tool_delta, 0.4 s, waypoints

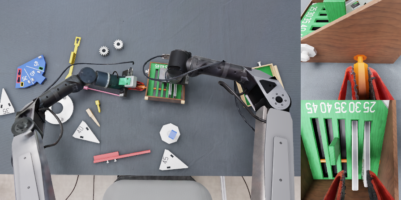R 71 899 174, -1 100 -3, 99 1 -11, 23. L -55 972 168, 86 50 -9, -11 1 -99, 17. Camera 995, -1 99 11, 100 1 0

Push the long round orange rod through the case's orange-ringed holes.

R500500500500500500501 L504500506499500500483
